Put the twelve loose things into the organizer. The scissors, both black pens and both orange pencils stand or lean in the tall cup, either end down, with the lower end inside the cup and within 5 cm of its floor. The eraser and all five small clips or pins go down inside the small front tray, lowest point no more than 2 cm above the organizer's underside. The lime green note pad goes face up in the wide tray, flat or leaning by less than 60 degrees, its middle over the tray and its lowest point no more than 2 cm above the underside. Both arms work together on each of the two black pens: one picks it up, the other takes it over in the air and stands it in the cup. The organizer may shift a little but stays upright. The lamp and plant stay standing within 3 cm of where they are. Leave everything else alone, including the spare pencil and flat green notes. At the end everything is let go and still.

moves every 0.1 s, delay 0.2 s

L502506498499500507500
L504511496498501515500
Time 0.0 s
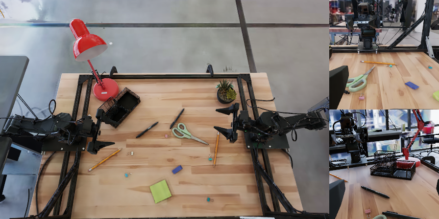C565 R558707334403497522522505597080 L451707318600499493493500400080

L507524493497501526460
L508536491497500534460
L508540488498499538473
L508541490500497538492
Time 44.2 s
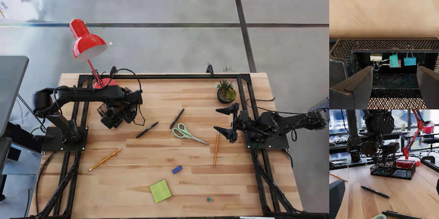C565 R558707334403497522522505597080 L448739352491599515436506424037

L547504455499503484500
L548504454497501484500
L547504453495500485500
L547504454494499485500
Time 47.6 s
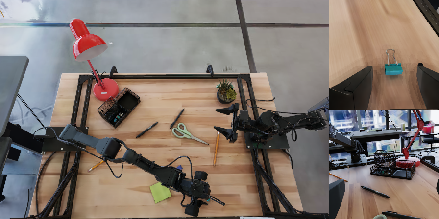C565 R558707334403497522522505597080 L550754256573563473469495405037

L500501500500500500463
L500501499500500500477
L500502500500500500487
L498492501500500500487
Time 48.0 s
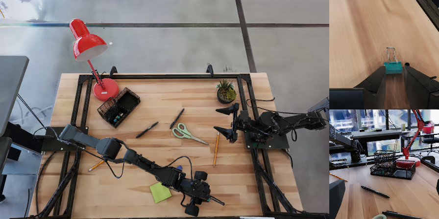C565 R558707334403497522522505597080 L550755256573562473469495405014

L495487503500500501487
L492475504
L491468503
L495480503
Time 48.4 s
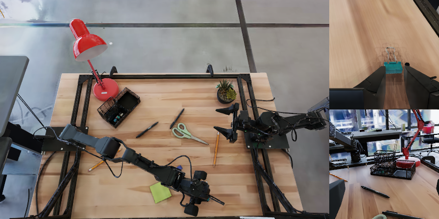C565 R558707334403497522522505597080 L549751257573563473469495405014

L498493501
hold
hold
hold
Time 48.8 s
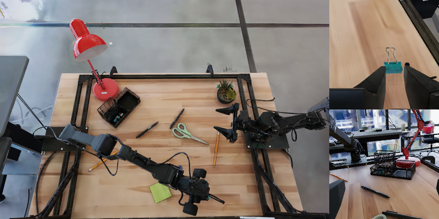C565 R558707334403497522522505597080 L547745257573563473469495405014

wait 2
L493499507503501501490
L485499515506502502490
L470500528511504504490
L459500539515504507490
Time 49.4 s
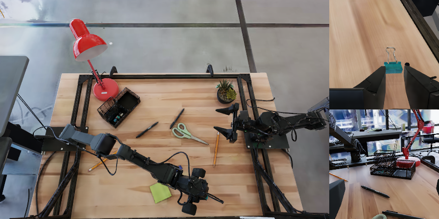C565 R558707334403497522522505597080 L544744260572565474468497405014

L453500545516505508490
L452499546516505509490
L451499546515506509490
L451500547515506510490
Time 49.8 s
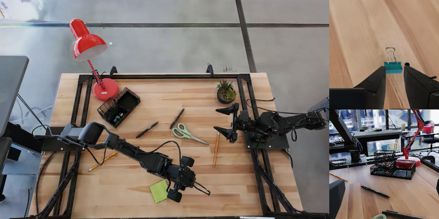C565 R558707334403497522522505597080 L529743274564575482462511408014

L451499547514506510490
L451497546514506510490
L451498546514506511490
L450498545512506512490
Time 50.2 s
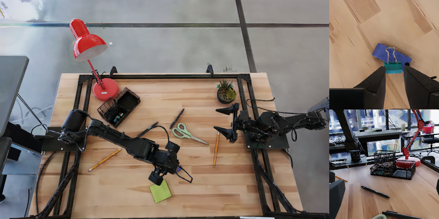C565 R558707334403497522522505597080 L506741294550586494451523416014

L450498545511505513490
L451497546511505513490
L450497546509504513490
L450497545508504514490
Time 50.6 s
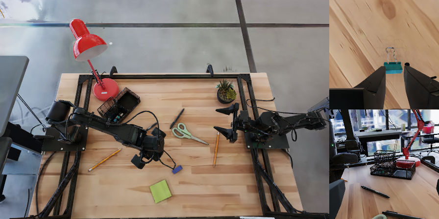C565 R558707334403497522522505597080 L489740309536593504441526423014

L450497545507502515490
L450496546506501515490
L450496545504499515490
L450496545503497515490
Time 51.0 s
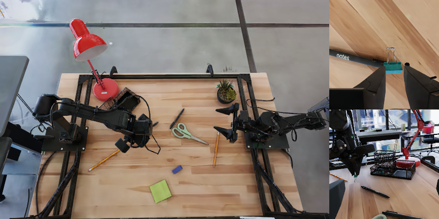C565 R558707334403497522522505597080 L466737329515598513433520428014

L450496544501495516490
L450496544499493515490
L462504533498493511490
L474512521498495508490
